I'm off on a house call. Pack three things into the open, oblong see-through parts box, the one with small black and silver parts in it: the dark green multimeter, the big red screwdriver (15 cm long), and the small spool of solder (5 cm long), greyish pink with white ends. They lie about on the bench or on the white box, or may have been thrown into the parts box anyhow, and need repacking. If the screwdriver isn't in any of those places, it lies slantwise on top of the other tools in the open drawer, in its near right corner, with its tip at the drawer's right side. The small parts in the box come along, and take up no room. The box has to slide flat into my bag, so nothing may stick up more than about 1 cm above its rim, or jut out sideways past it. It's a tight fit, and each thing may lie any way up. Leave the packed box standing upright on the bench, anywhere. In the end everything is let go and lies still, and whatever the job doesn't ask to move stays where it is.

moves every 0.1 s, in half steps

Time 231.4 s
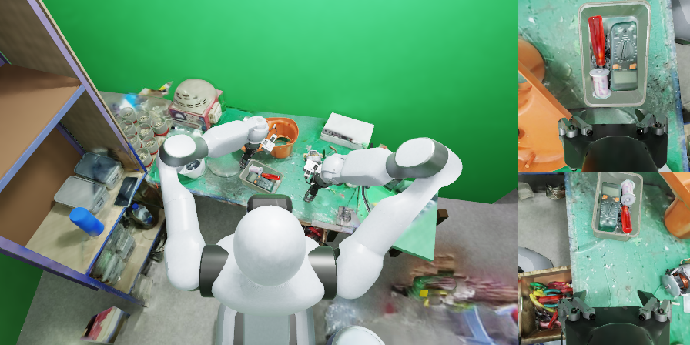C559 R552795409478594525540485591089e605652351 L484800452481597514451503413085e433694385

L440478504488500483505
L438480506489498485500
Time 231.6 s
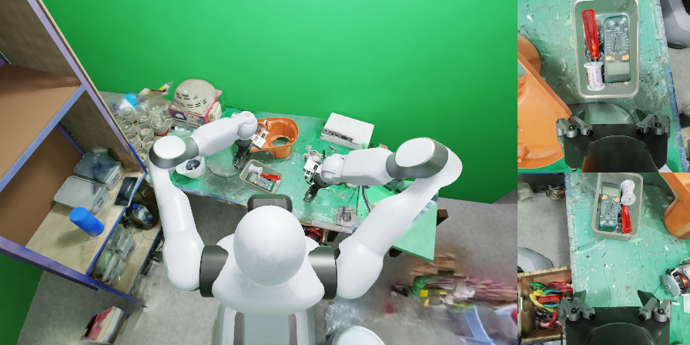C559 R552795409478594525540485591089e605652351 L477798452488599508450502413089e425694383

L458486506495498490500
L470488505495500492500
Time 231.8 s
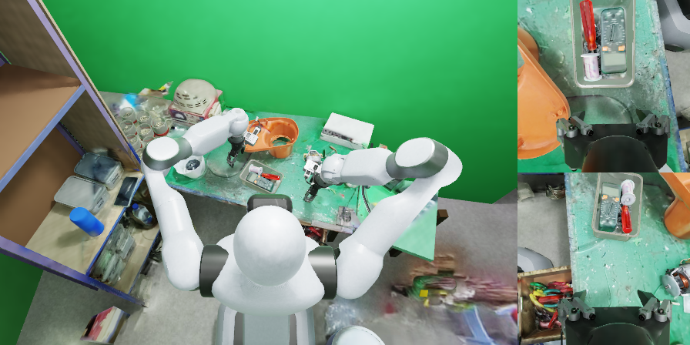C559 R552795409478594525540485591089e605652351 L473797452491599507451502413089e422694382

L474488502495502492500
L468488505495498492500
